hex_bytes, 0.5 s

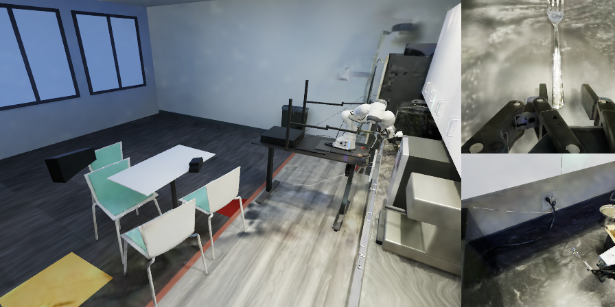R 1708 1011 2303, 51 81 -30, -50 -1 -87, 41. Camera 1048, 0 41 91, 100 0 0

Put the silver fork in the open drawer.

7A87FE88680080080089D
